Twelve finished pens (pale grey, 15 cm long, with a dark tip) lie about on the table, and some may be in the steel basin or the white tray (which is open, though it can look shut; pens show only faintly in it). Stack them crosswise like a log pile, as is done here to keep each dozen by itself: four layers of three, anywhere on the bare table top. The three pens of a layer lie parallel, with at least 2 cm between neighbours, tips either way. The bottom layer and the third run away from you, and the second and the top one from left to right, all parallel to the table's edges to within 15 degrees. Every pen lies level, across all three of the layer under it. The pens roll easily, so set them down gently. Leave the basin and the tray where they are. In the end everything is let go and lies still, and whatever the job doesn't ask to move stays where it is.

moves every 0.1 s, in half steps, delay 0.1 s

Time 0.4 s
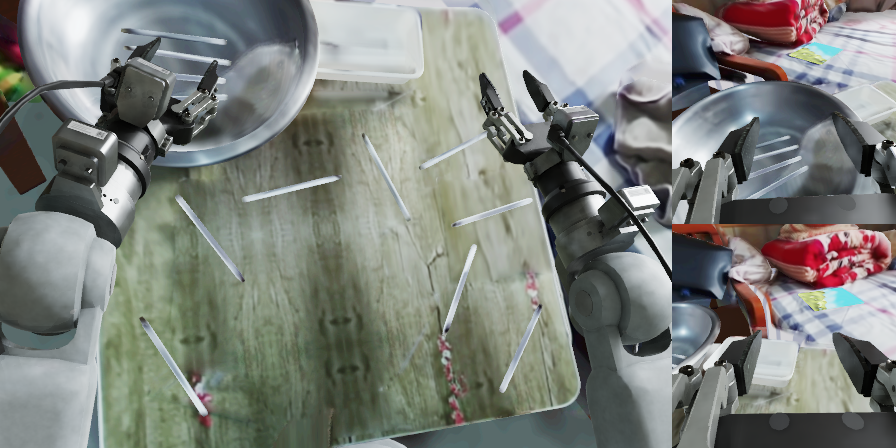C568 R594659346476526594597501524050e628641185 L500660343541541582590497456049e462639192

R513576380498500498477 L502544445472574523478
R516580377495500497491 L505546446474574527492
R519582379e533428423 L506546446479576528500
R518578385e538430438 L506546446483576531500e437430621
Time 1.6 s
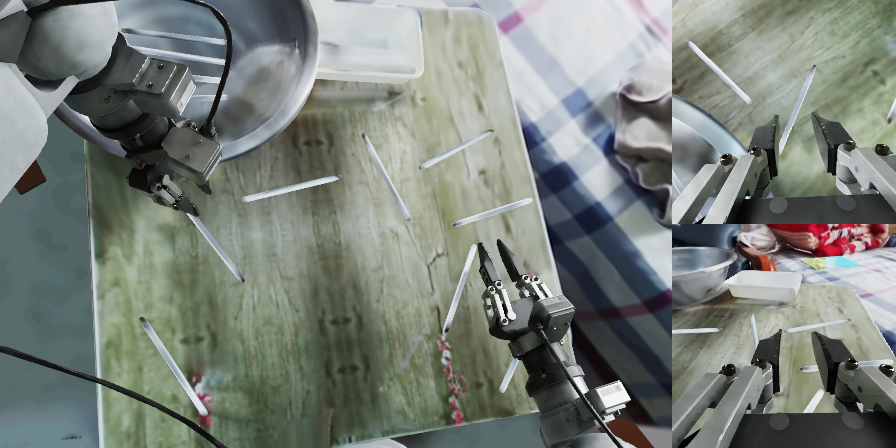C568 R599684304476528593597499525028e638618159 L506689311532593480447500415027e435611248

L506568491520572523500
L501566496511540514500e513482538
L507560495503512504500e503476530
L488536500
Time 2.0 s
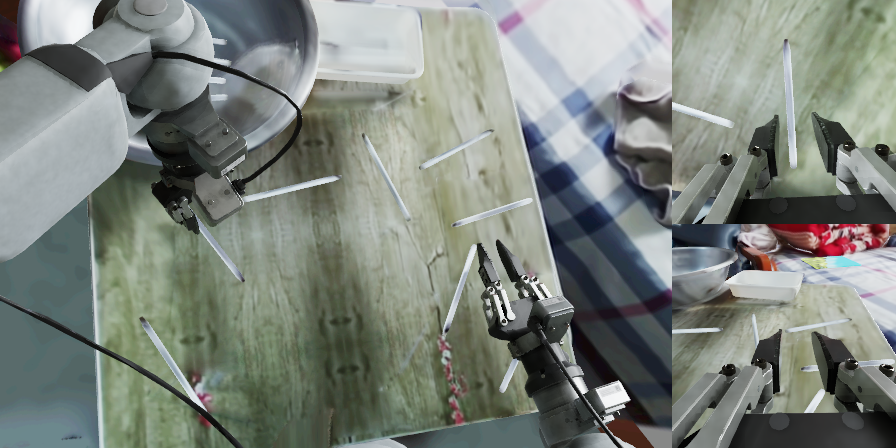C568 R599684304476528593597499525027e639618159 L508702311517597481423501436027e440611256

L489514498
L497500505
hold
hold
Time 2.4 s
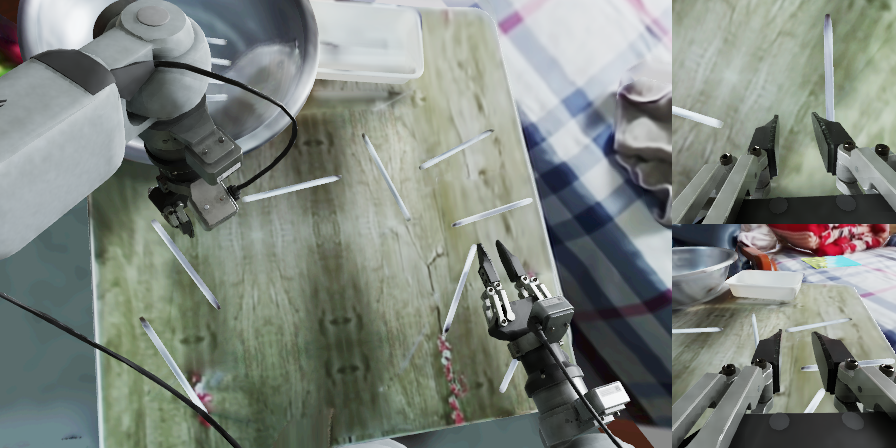C568 R599684304476528593597499525027e639618159 L507704310516597481423500436027e439610257

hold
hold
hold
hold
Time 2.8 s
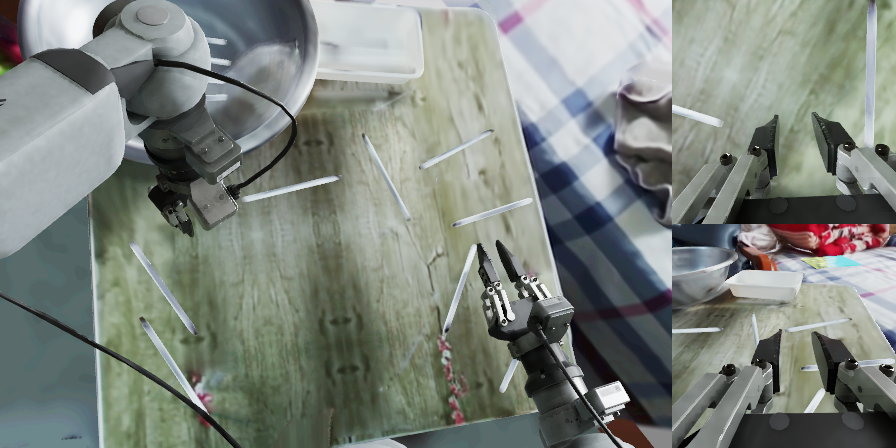C568 R599684304476528593597499525027e639618159 L507704310516597481423500436027e439609257

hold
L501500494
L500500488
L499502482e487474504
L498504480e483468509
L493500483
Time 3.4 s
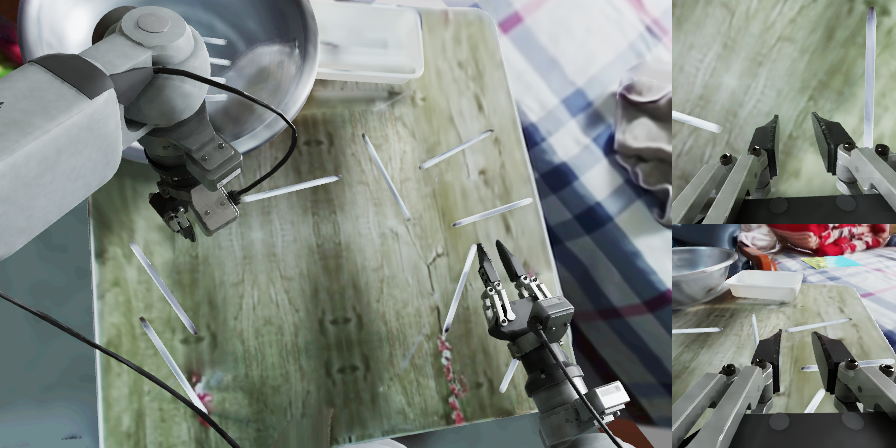C568 R599684304476528593597499525027e639618159 L507704308516597481423500436027e438607257

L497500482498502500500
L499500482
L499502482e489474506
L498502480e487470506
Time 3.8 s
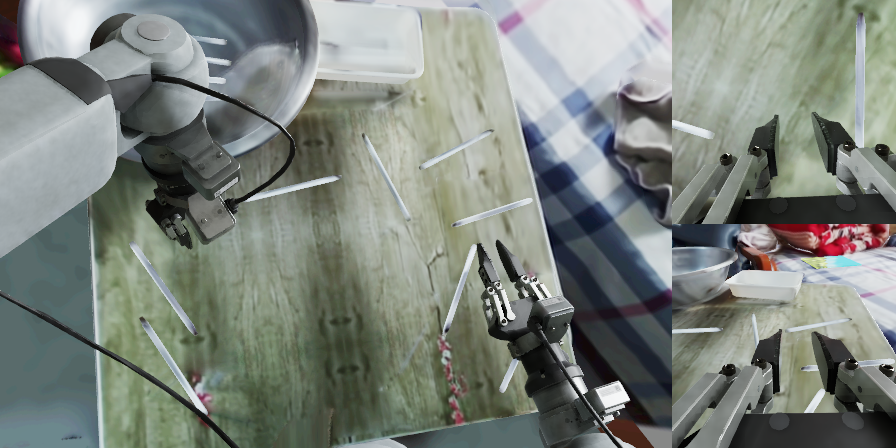C568 R599684304476528593597499525027e639618159 L507704305517597480423500436027e436604257

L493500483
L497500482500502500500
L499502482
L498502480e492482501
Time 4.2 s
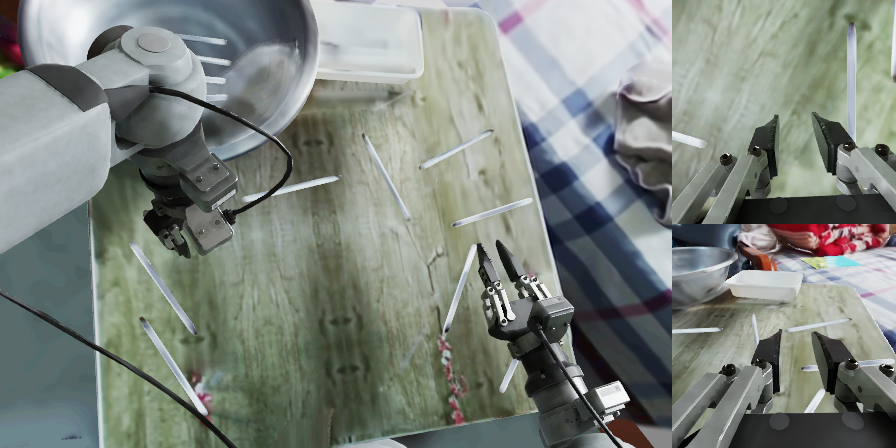C568 R599684304476528593597499525027e639618159 L506704303516597480422500437027e434600257

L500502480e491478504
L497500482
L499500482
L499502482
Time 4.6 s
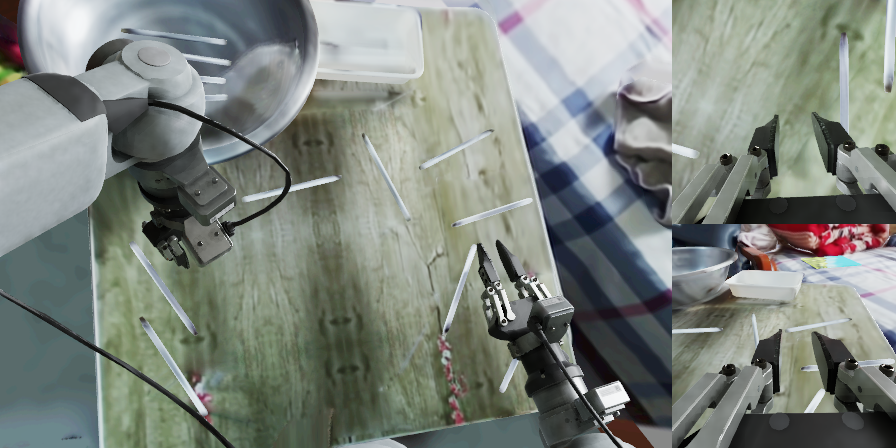C568 R599684304476528593597499525027e639618159 L506704299516597480422500437027e433598257

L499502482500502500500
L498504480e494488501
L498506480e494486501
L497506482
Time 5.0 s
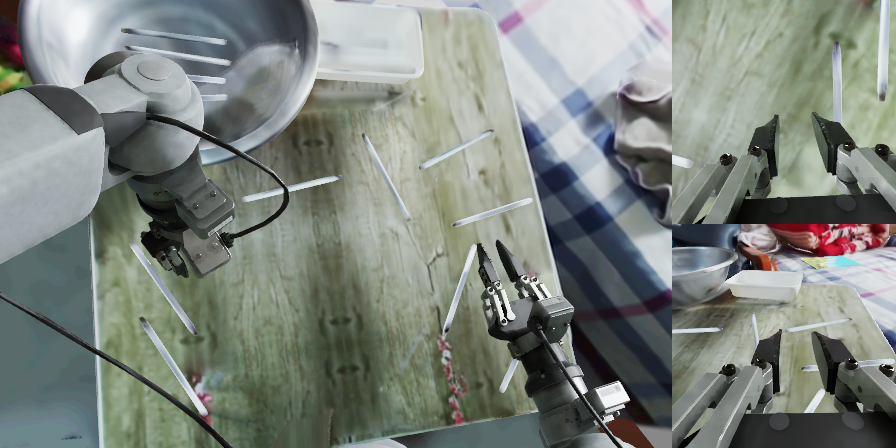C568 R599684304476528593597499525027e639618159 L506705296516597480422500438027e431597256

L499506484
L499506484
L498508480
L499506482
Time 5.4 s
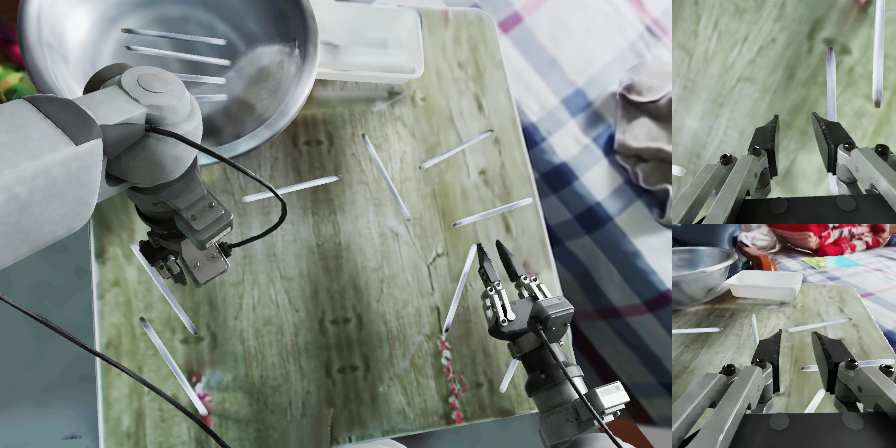C568 R599684304476528593597499525027e639618159 L505706294516597481422500438027e431596255

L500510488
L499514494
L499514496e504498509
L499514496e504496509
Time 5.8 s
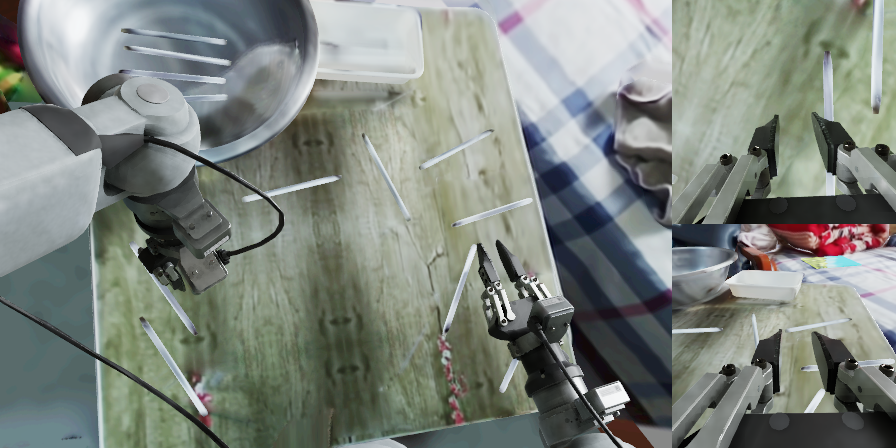C568 R599684304476528593597499525027e639618159 L505709293516597480422500438027e431597255

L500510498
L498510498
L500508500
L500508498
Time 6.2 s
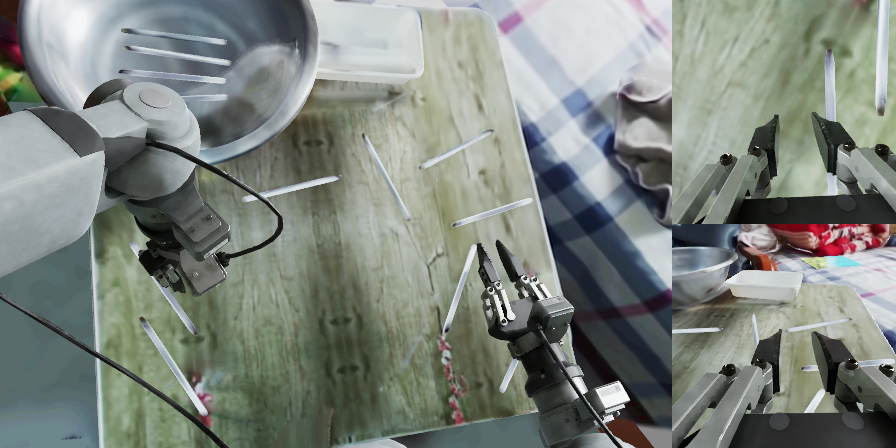C568 R599684304476528593597499525027e639618159 L505710293516597480422500438027e431596256

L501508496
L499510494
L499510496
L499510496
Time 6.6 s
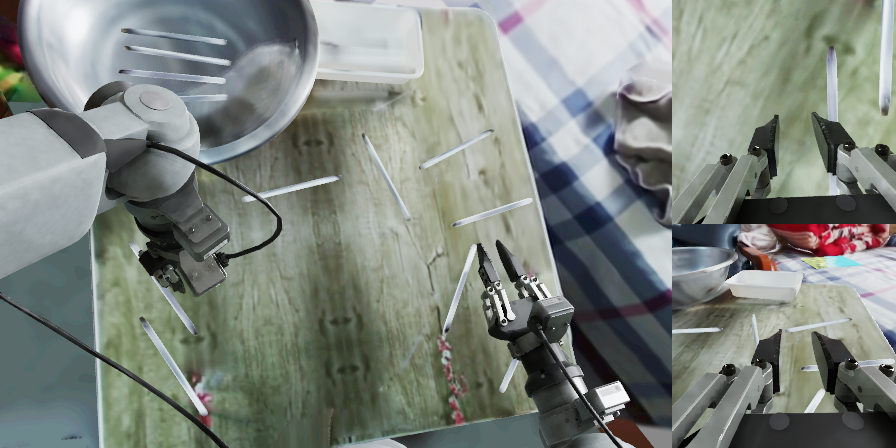C568 R599684304476528593597499525027e639618160 L505711293516597480422500438027e431597256

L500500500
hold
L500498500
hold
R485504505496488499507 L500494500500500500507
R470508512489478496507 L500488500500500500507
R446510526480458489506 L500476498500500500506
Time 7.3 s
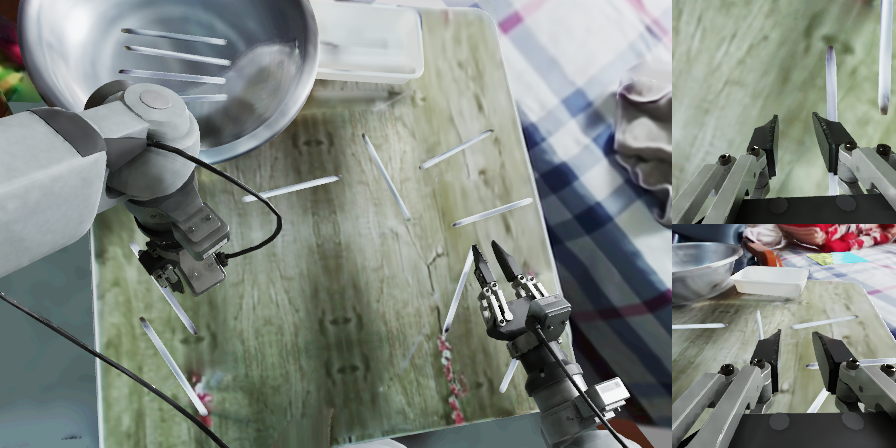C568 R597686305470533590595499532032e645619165 L505710293516597480421500438032e431596256

R423510536473442487500 L500468500
R417504546474434482500 L496460501
R411506547476430478500 L490454500500502500500
R411510549479430473500 L475468496
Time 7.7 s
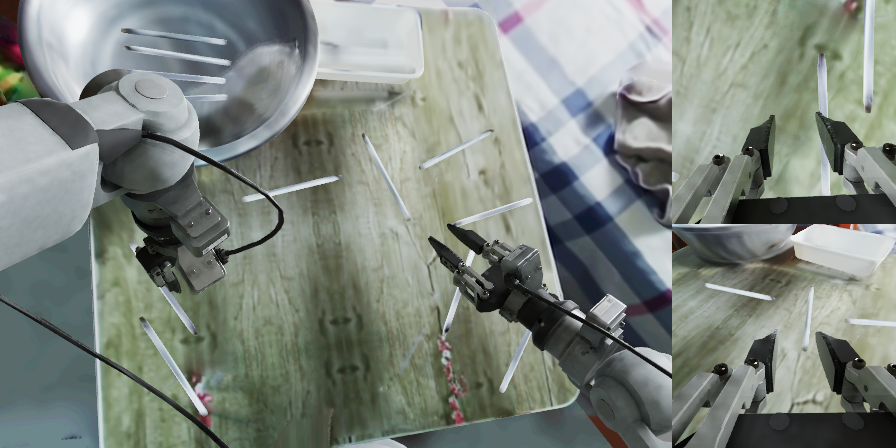C568 R580691310441555559571501571034e660623189 L504704292515597479421499439034e429594255

R414514550483430471500 L464482494502504500500
R413516548486430468500 L464502490
R416516552490430465500 L474512492
R414518554493430463500 L486518492
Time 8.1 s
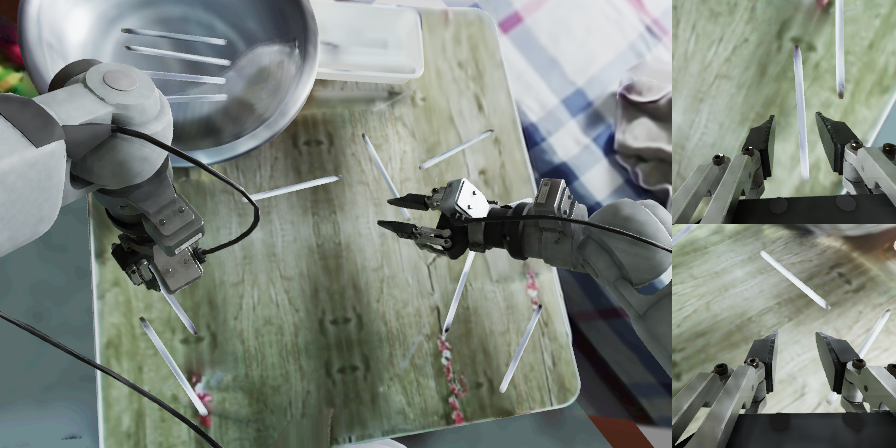C568 R562695317436575518527500596034e661628230 L498702292515597481420501440034e426591252

R412518554497430462500 L491518494
R419522549501434463500 L497510494
R425528546506436464500 L499506496
R451534533505454473500 L499502496e501492508
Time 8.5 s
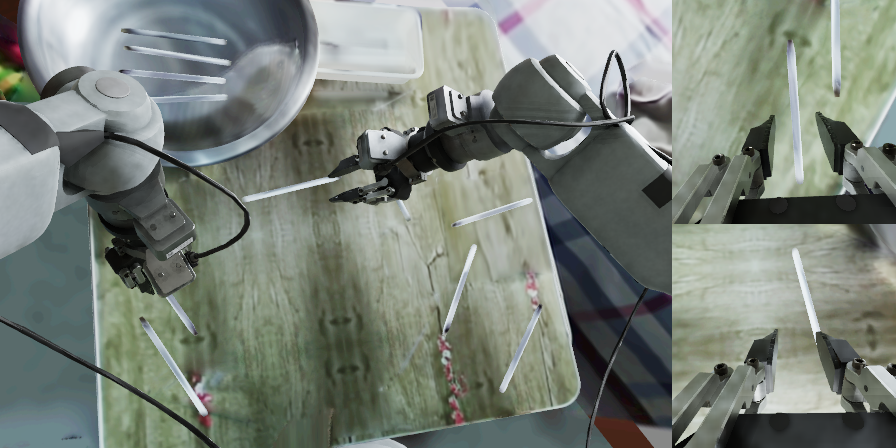C568 R545700325455589491478499598034e646627265 L497704292515597480420500440034e426591251

R472532523505472483500 L499502496e501492508
R500526510500488490500e477482531
R500510502e495488515
R503502504
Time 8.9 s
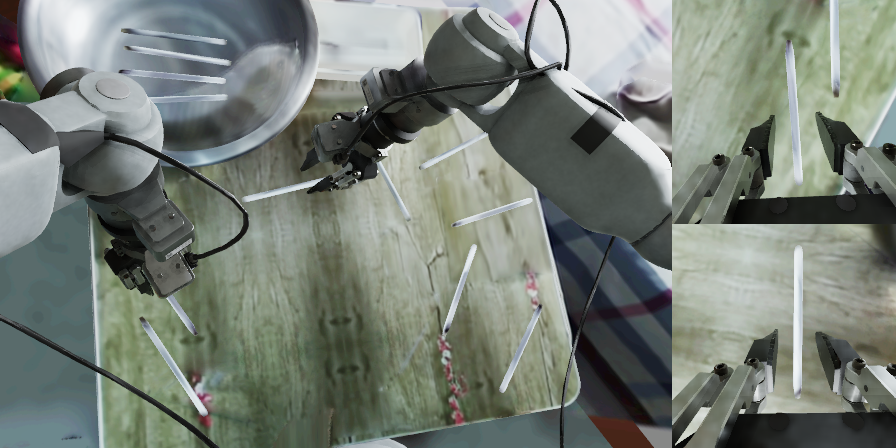C568 R541704328464592487466500594034e635624278 L497705291515597480420500440034e426590252

hold
hold
hold
hold
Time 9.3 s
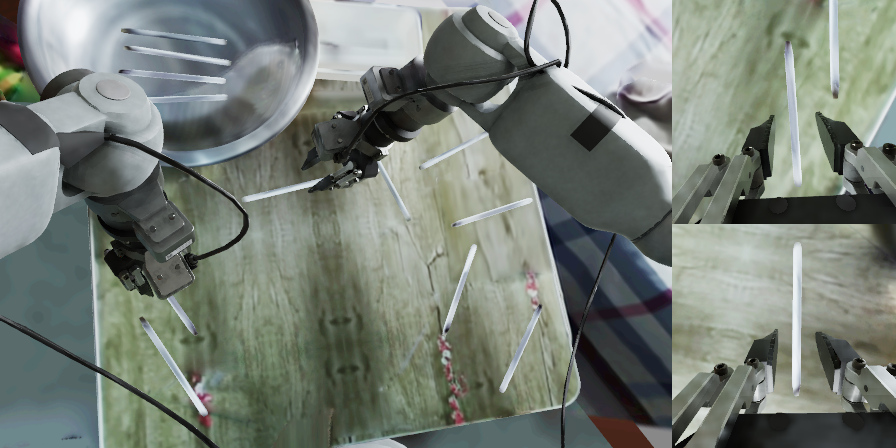C568 R542704328464592487466500594034e635623278 L497705291515597480420500440034e426590252

hold
R500510500
R500522502500502500500
R502526498
R503526495
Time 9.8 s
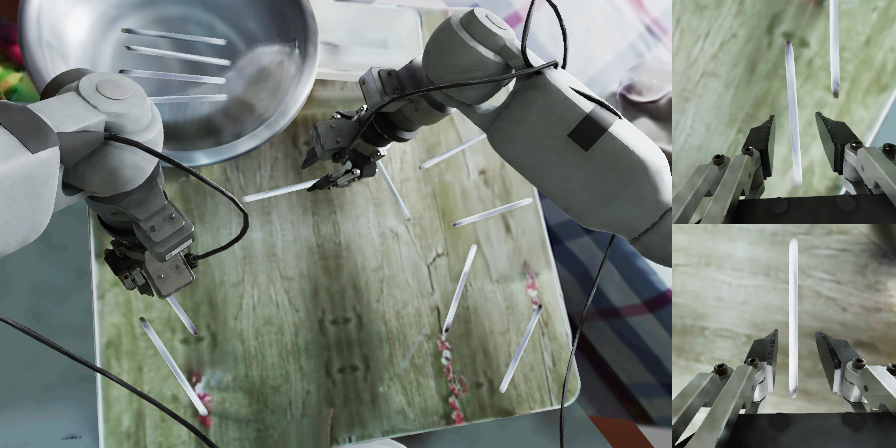C568 R542707329464592487467500594034e635623278 L497705291515597480420500440034e426590252

R501520496e501494504
R499516496e503492506
R502508500
R502506502
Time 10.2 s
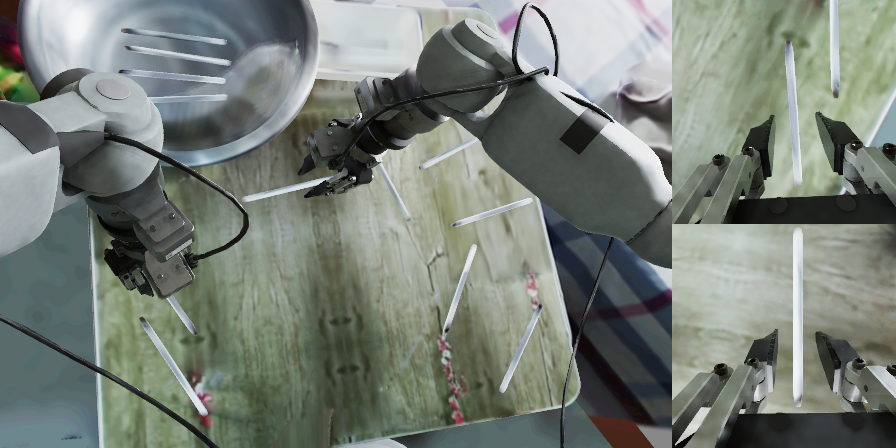C568 R542710328464592487467500594034e634623278 L497705291515597480420500440034e426590252

R500504500
R500504498
R498504498
R497502496
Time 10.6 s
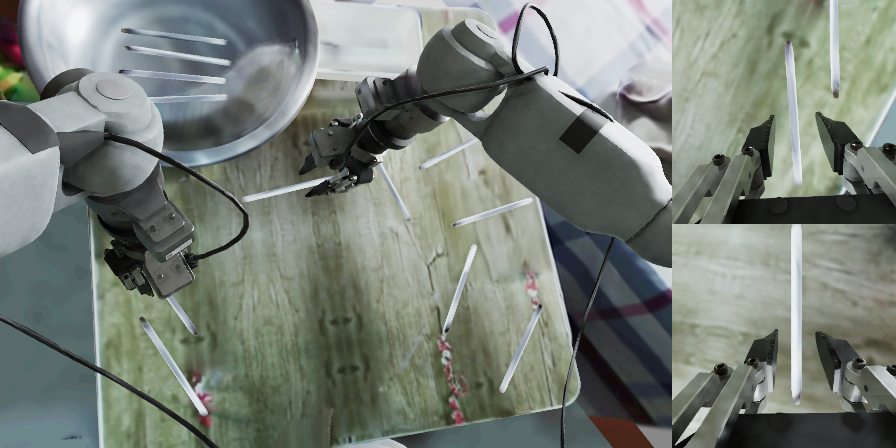C568 R542711329464592487467500594034e634623278 L497705291515597480420500440034e426590252

R497502496
R499502496
R499502496
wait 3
R499502496500500500466
R500502498500500500466
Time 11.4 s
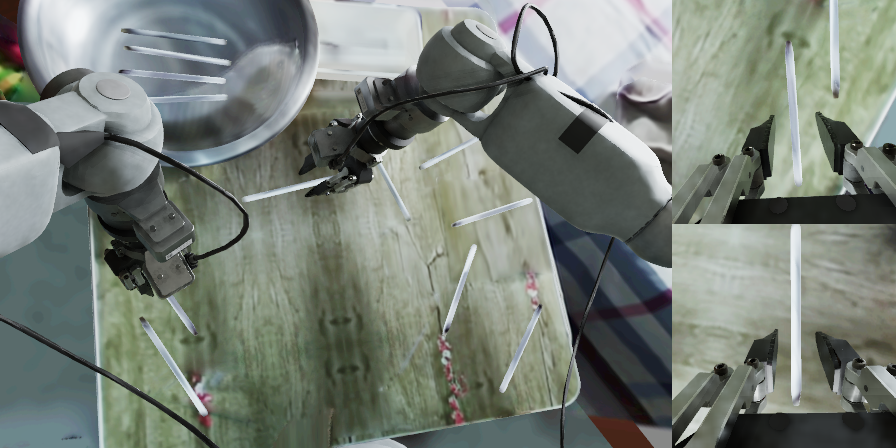C568 R542711329464592487467500594025e634623278 L497705291515597480420500440034e426590252

R502502498500500500476
R502500500500500500495
R502478502500500500494
R502456502500500500494
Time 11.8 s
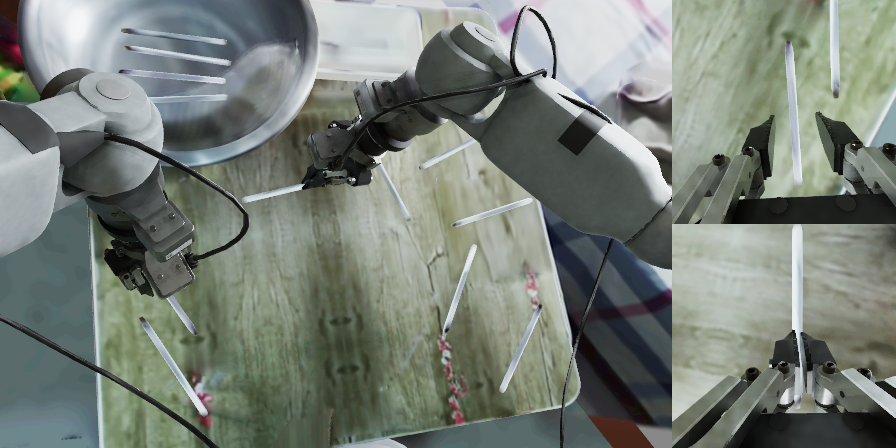C568 R542710328464592487467501594007e637623277 L497705291515597480420500440034e426590252

R504434489496510521494
R506422475491522542494
R530454454492544546494
R525476438496560545494e613528335
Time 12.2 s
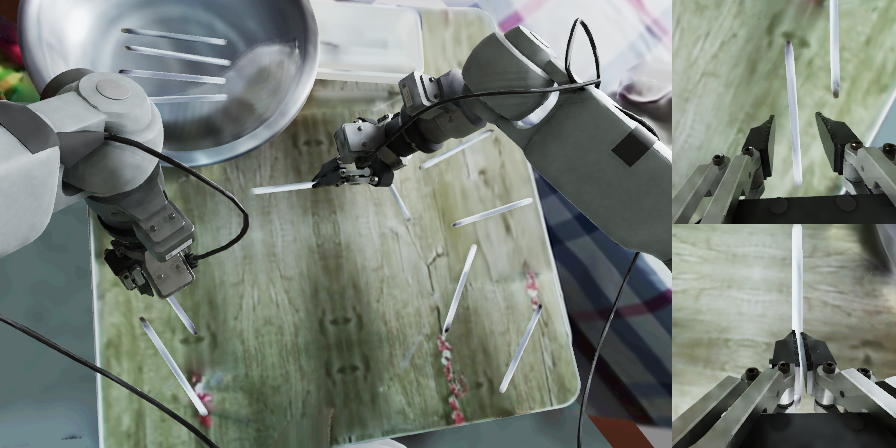C568 R544698325442581492484499599007e649625264 L497705291515597480420500440034e426590252

R527494424497568531494
R527496424499572516494
R517488428499574504494
R518492430495574495494
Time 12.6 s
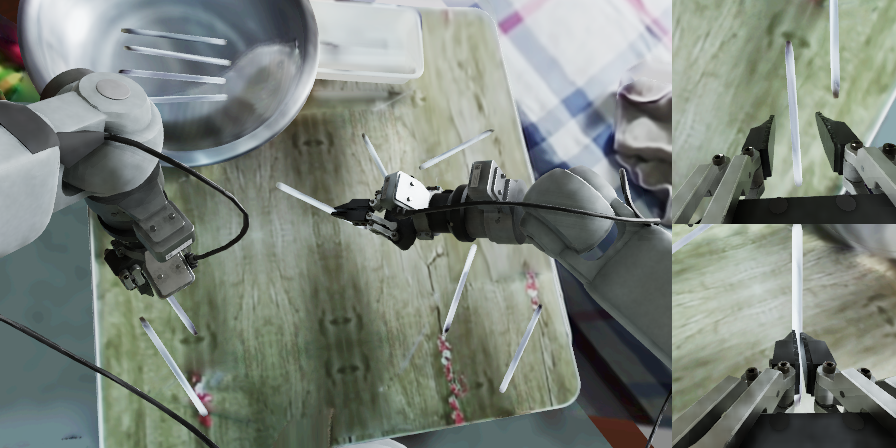C568 R552699313437574526537499593007e663629233 L497705291515597480420500440034e426590252

R511488439492574489494
R508488444485574486494
R513496449478574482494e497502553
R523508445471580477494e459532554
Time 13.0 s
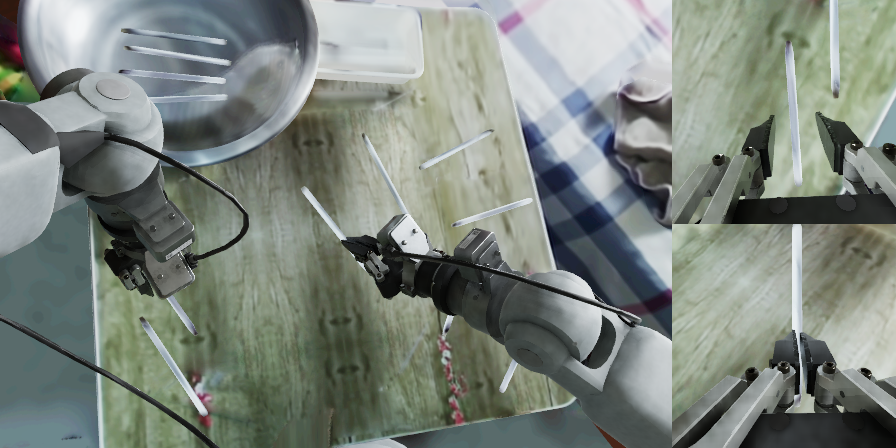C568 R554698305459579545575501566007e660632219 L497705291515597480420500440034e426590252

R524520441465586476494e410568518
R521526437460590479494e370588491
R515532447465570484494e389572492
R507536460474548490494e421546504
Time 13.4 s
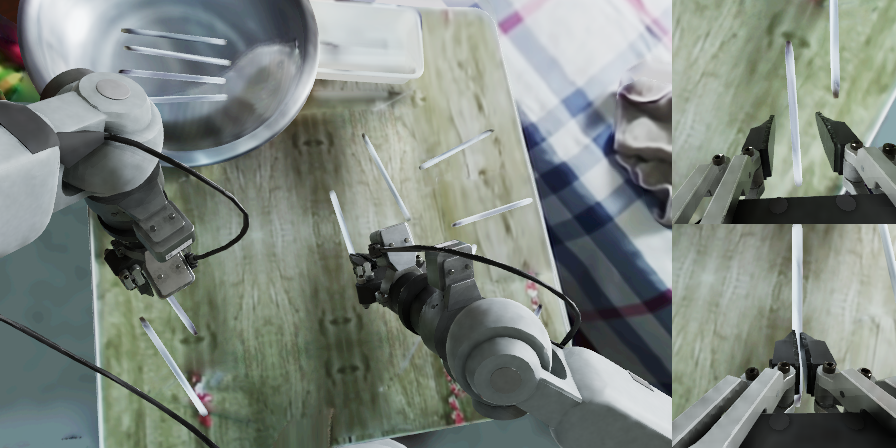C568 R558702298490591541597501524007e651639222 L497705291515597480420500440034e426590252

R498522486489518498494
R505508505
R501498506
R501498506
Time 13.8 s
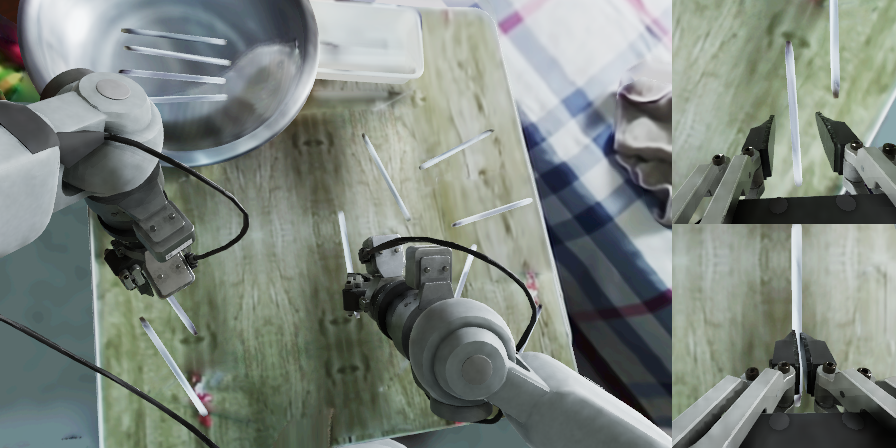C568 R558705296493593537599501516007e644643222 L497705291515597480420500440034e426590252

R501498506
R501498506
R501498506
hold
hold
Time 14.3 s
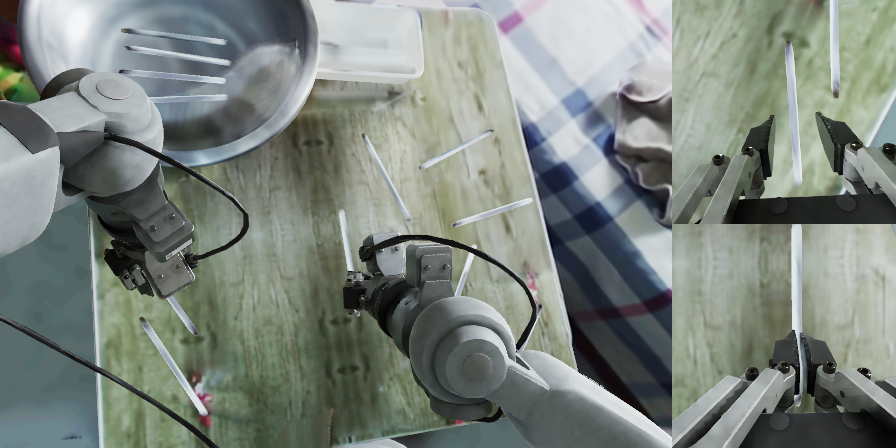C568 R558705296493592538599500516007e644643222 L497705291515597480420500440034e426590252

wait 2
R500512500 L515514481
R500524500 L528528464
R502528498e518488531 L524530463
R501524496e522486541 L507524482
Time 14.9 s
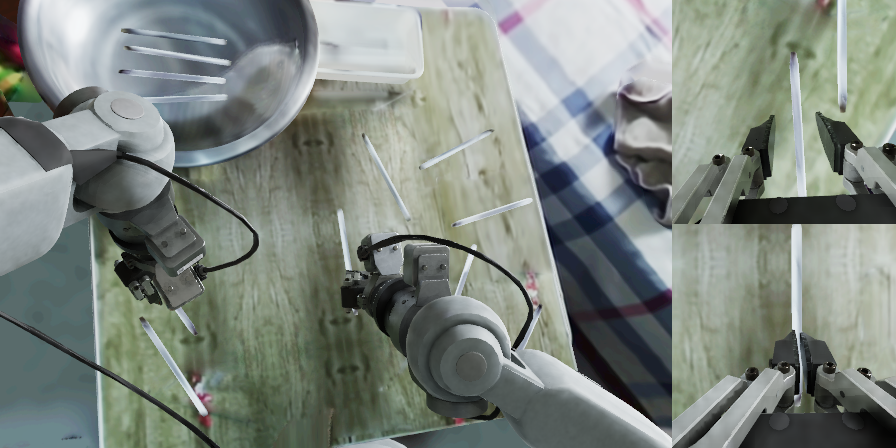C568 R558708296493593537599501515007e645643224 L501708287515597480420500440034e427592252

R502514500 L498518498
R500510498 L496516499
R502506498e511490525 L497512496
Re514488532 L497510496
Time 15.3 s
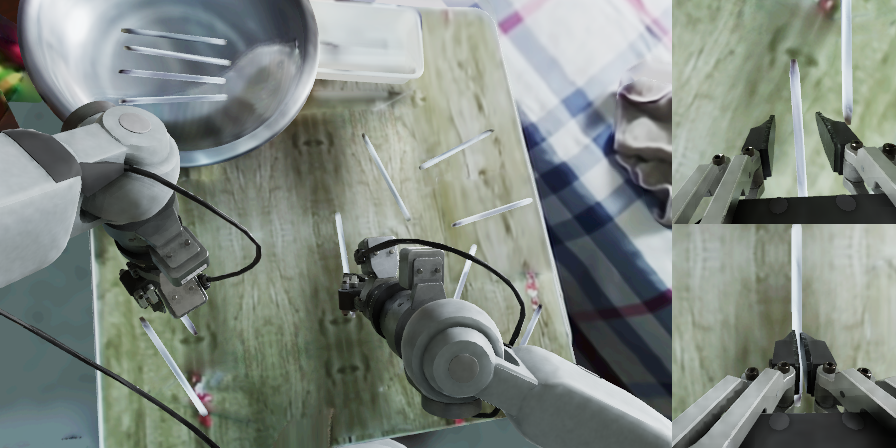C568 R558710296493593537599501515007e647641228 L501711287515597480420500440034e428593252

L498506498
L498504498
L498502498
L498502498
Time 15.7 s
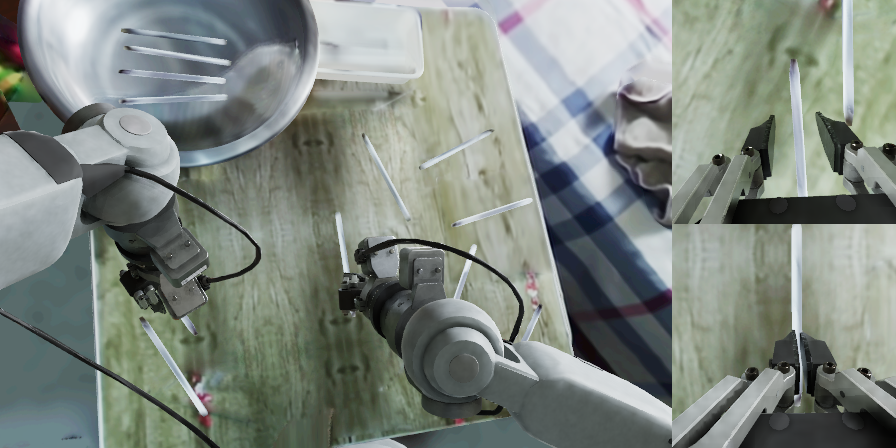C568 R558710296493592537599501516007e648640231 L501711287515597480420500440034e428594252

L498502498
L498502498
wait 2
R500498500500500500520 L498502498498498500466
R500498500500500500520 L498504498498498500466
R498476502500500500517 L500502502500500500476
R498456502500500500506e507490527 L502500502502500500494
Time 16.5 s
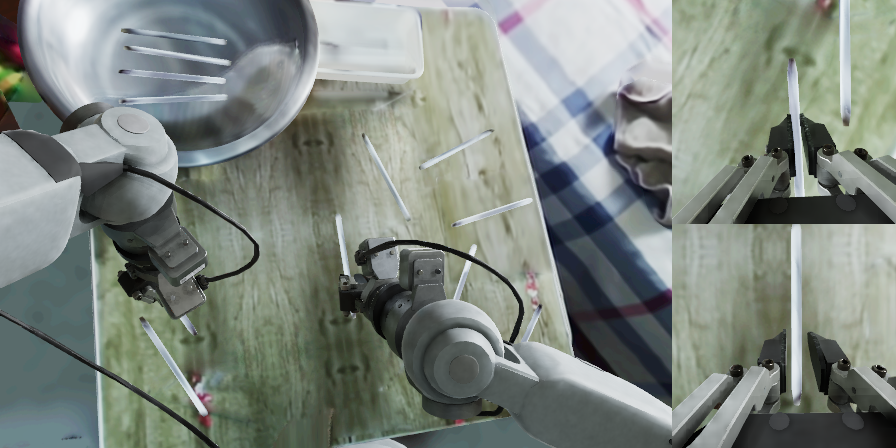C568 R559710296494593537599500516025e649639234 L500711287515597479420499440007e428593252

R511444547498498500500e515480558 L502480502502500500494
R528446588494498499500 L502460500500500500494
R544462632493494497500 L538444509500516500494
R550484643493490497500e524446597 L577440521502532500494
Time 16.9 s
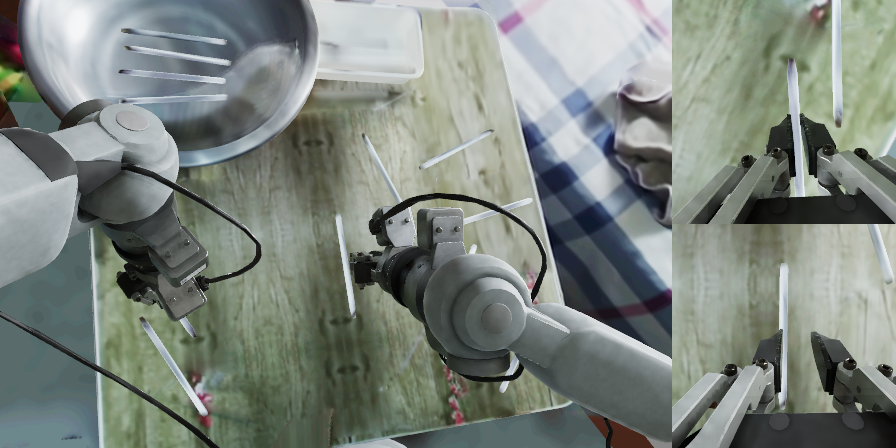C568 R562701308493595531598501520026e652632246 L501706286513597478419498442007e430593256

R557500644493474495500e548400630 L619460527503544495494
R557502638493458493500 L627484530502546498494
R551512603497464492500 L623502527502546500494
R546520573501472492500 L614508526502542500494
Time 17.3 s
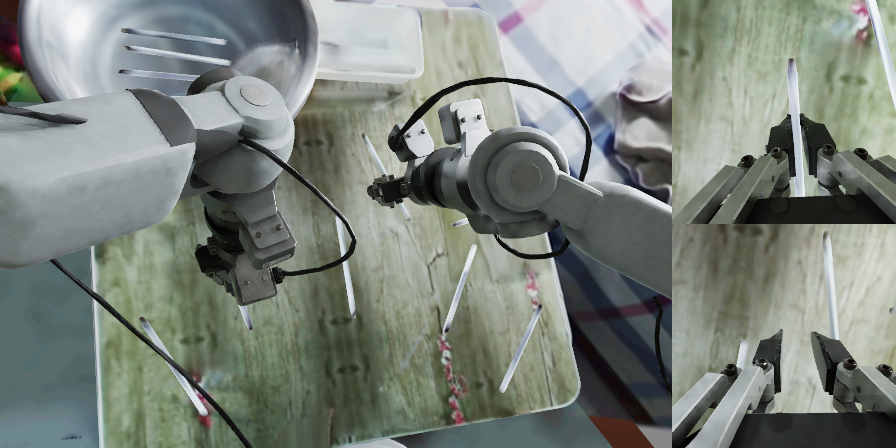C568 R570701333487596524591502541026e659614268 L526702290508597475404500471007e443596271

R519520525499484494500e498428557 L575518519500528500494e585498568
R517508513501496494500e496454535 L541528515500518502494e560490548
L504520511501508504494
L501506506
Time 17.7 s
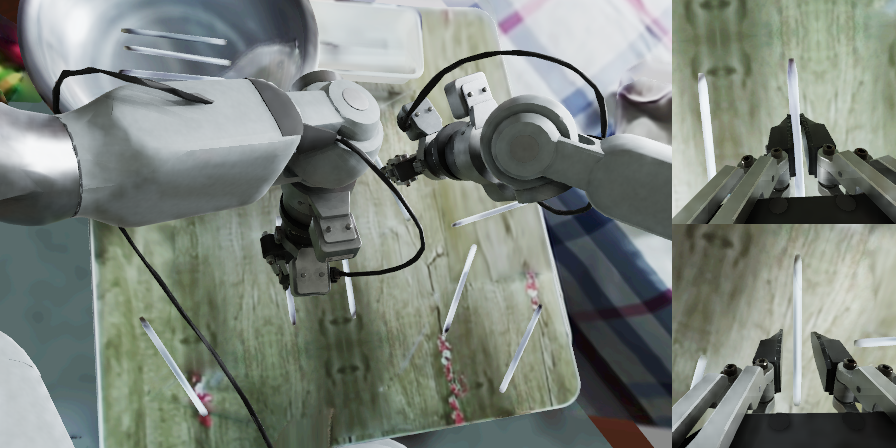C568 R573704335489597522588499548026e660601278 L538706292503597474401500486007e457598281

L497498505
R496500501 L499498504
L498498502
L498498502
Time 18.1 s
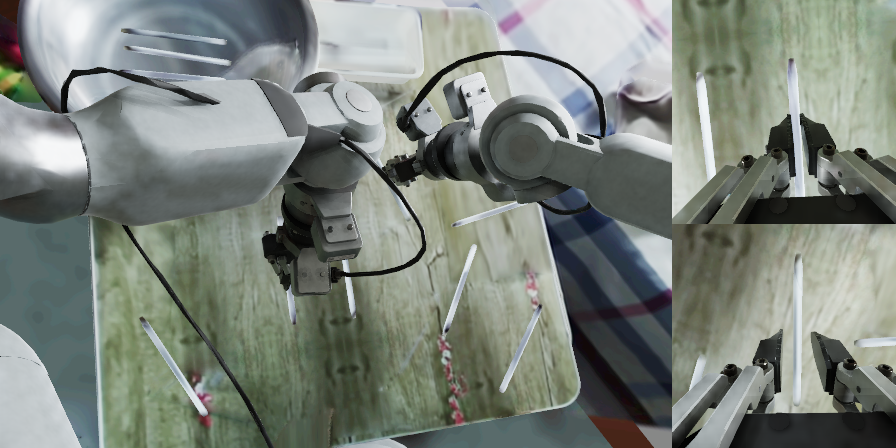C568 R572704335488597522588500548026e659600278 L537706293503597474401500486007e458598282

hold
hold
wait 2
R495512519 L504510501
R489526539 L509520503
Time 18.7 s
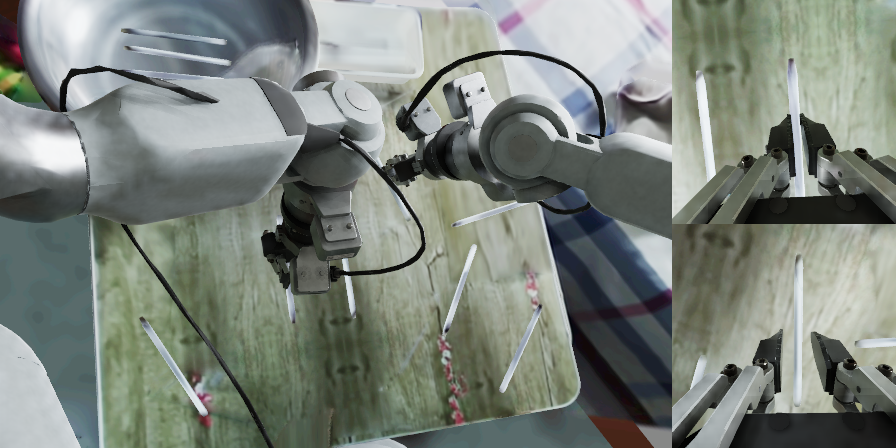C568 R571705336488597522588500548026e658600279 L537706293504597475401500486007e458598282

R495528531 L504526501
R506524513e486476525 L500524498e512496508
R506520501e490464526 L498518498e508488511
R507514503 L498510502
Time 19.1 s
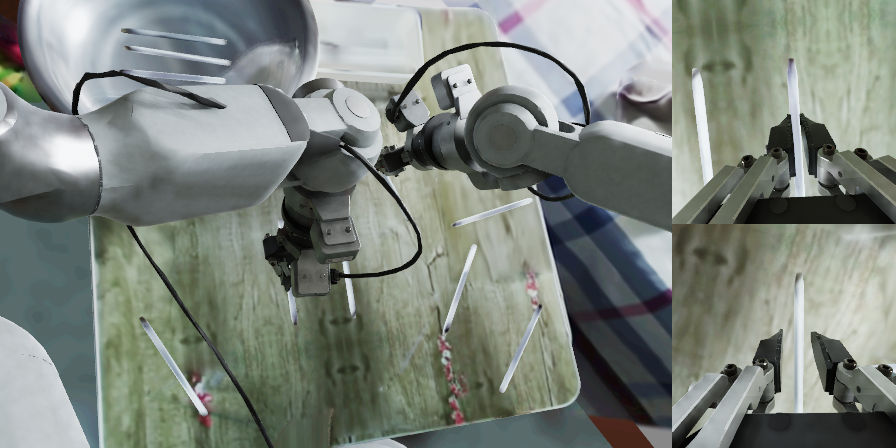C568 R570710340488597522588500547026e655599283 L538710293504597474401500486007e459598283

R504508501 L498504502
R504508499e493476516
R502504500e495476515
R506502501
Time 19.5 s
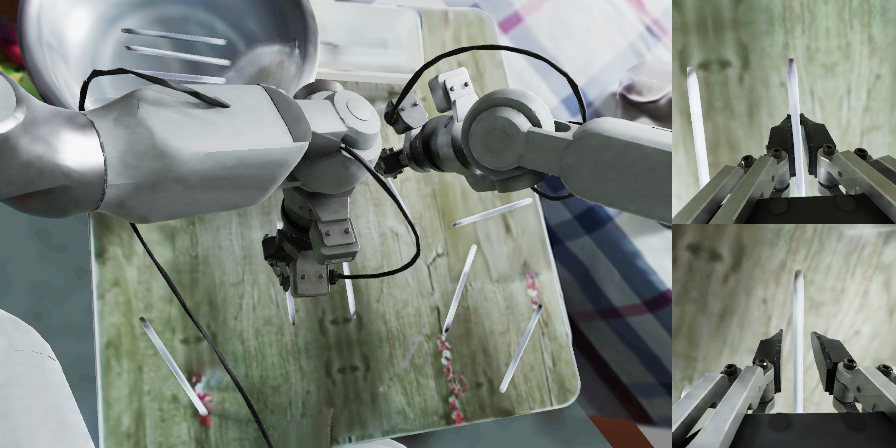C568 R570711340488597522588500548026e654596286 L538711293504597474401500486007e460598283

hold
hold
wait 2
R502502500500500500474 L500500500500500500520
R500504500500500500474 L500498500500500500520
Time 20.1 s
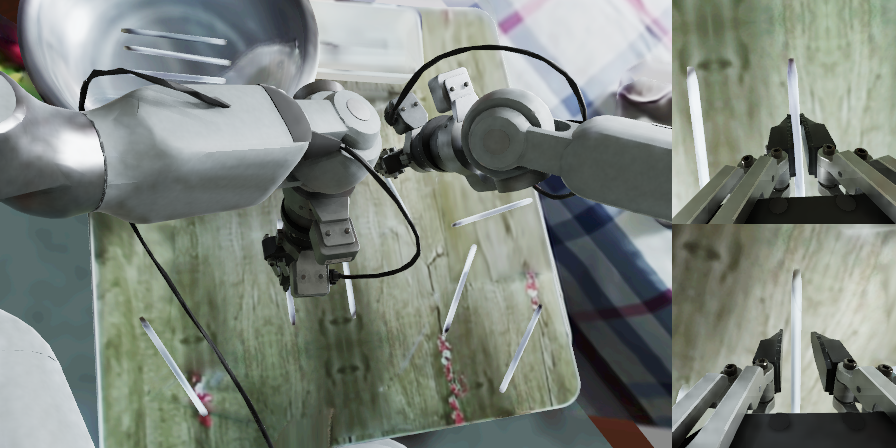C568 R571711340488597522588500548018e653594287 L538711293504597474401500486009e460597283

R502504500500500500483 L498476500500500500517
R500502500500500500494e491472518 L498452498500498500505
R500478498500500500494e498454521 L460446473498484498500
R501452496500498498494 L425454442493470497500e397454446
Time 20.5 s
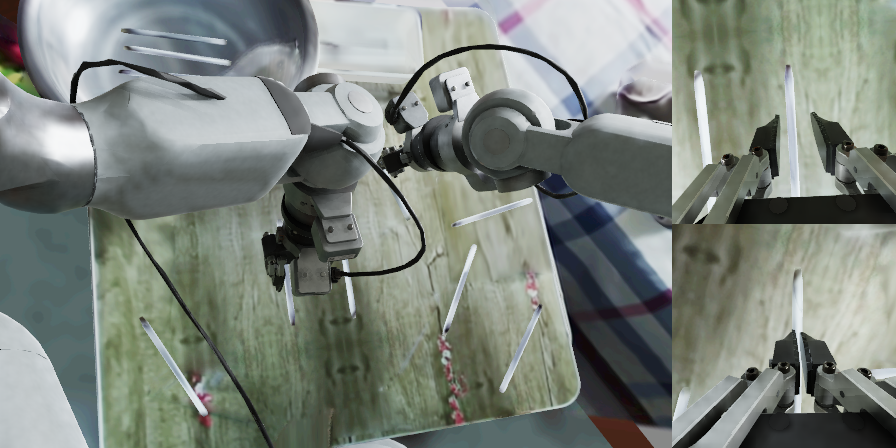C568 R571710340488597522588500547007e653592288 L536704292505596474402500481026e453594279

R471440463500510500494 L391476416489462496500e376460413
R441446423500520502494 L388490408489462496500
R408470385499522504494 L385502405487460494500
R404490371498524502494 L393504403487462494500
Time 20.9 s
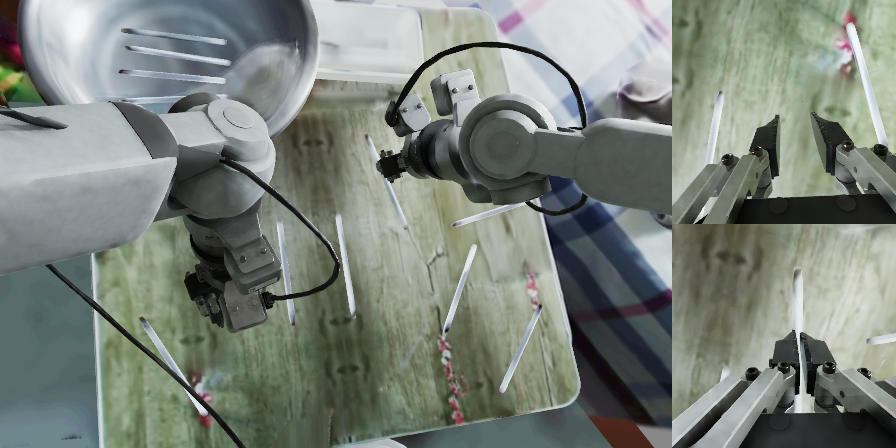C568 R564700330492597525594499534007e650591289 L513702276516594470411501454026e433587263

R405504369496524503494 L422516429491472496500
R409506376496524503494 L455526453493482497500
R435520410496516503494 L482518477496492499500
R456530439496508503494 L490508490
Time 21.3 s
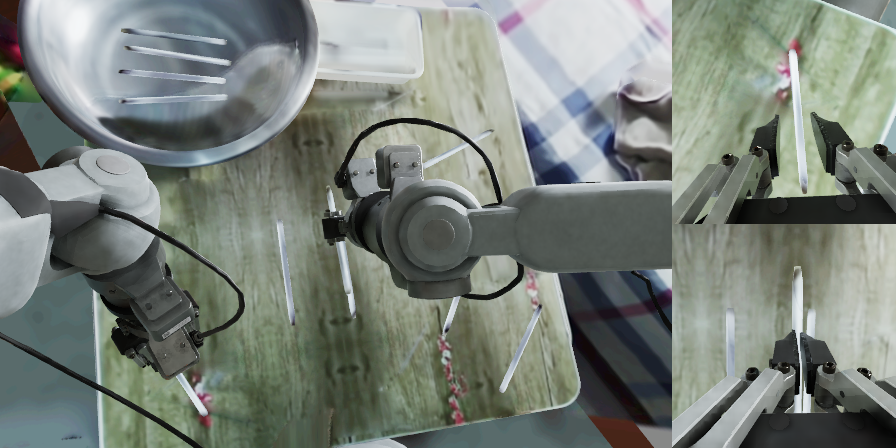C568 R547702308495597525598500518007e640601291 L501705266522592469419500441026e423584249

R490522477
R496510491
hold
hold
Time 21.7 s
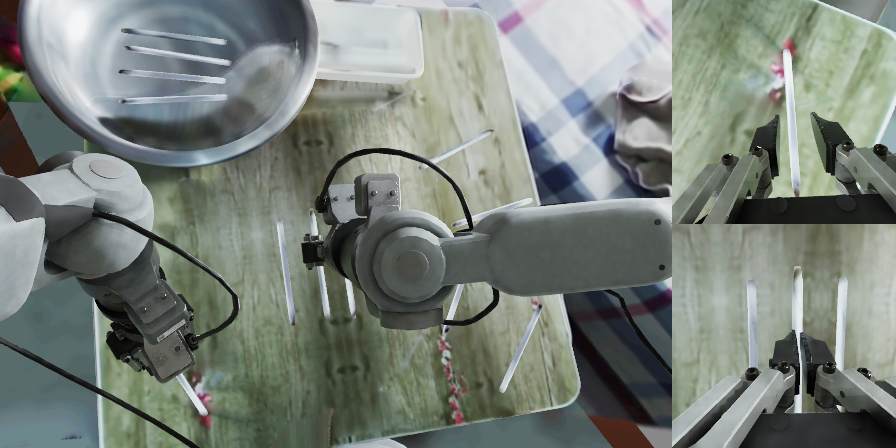C568 R546705305496597524599500516007e636606291 L501705266522592469419500441026e423585248

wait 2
R500514498 L516510485
R500526498 L529522470
R499528496 L527524471
R500524498 L511520484
R500516500 L500516498
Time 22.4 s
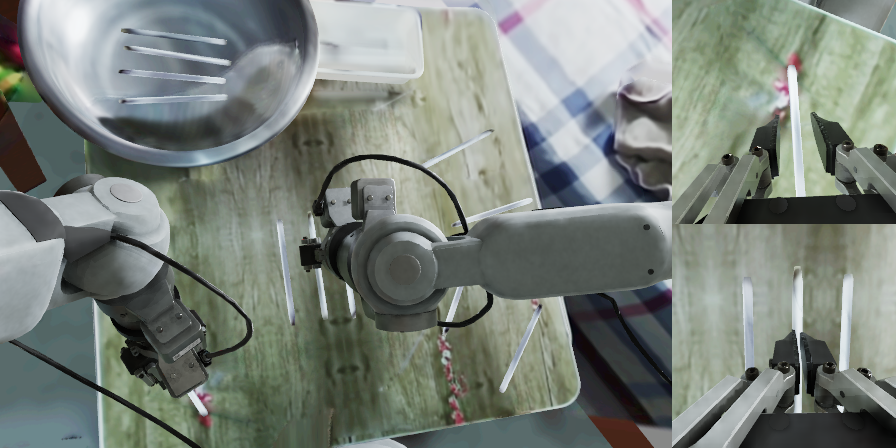C568 R546709305496597524599500516007e636607290 L505709262522592469419500441026e424587249

R502510498 L498514498
R500504498e494490509 L500510498
Re492488510 L500506498
hold
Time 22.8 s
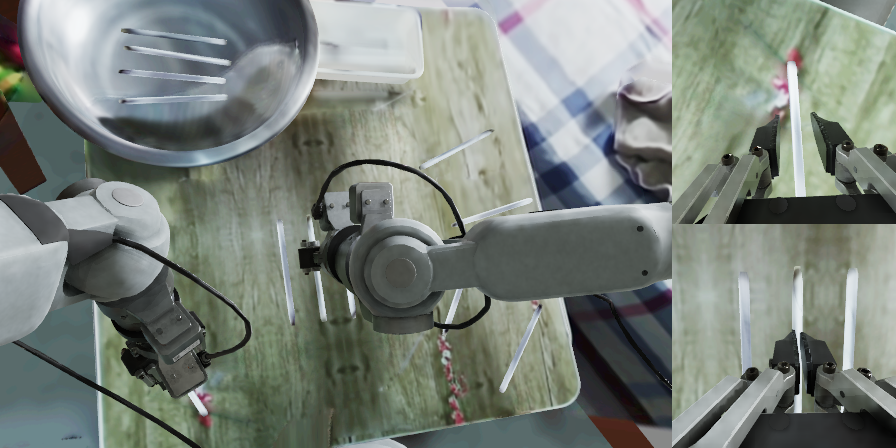C568 R546711305496597524599500516007e635607291 L505711262522592469419500441026e424588250

hold
hold
hold
R498498500500500500520 L502504500500500500475
R498496500500500500520 L502506500500500500475
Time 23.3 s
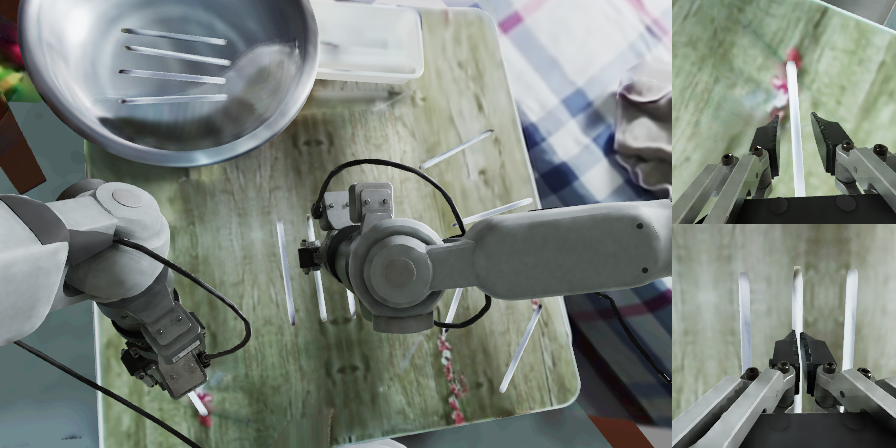C568 R546710305496597524599500516009e635606291 L505711262522592469419500441017e425588250

R500476502500500500517 L500504500500500500484
R502458502500500500506 L498502500500500500494
R535446512502470502500 L498480500500500500494
R567448520502440502500 L498460500500500500494
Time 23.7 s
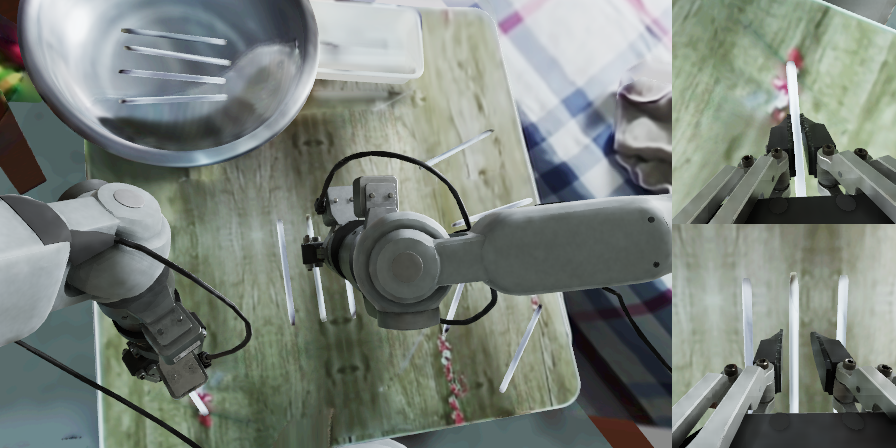C568 R547704305493597524597501525026e641600291 L505711261522592468419499442007e424587250

R609470531502428498500 L525438516490482490494
R613486530500422498500 L550430532480466479494
R628500532499422496500 L571458556477450474494
R628500536502424498500 L590484569477440472494
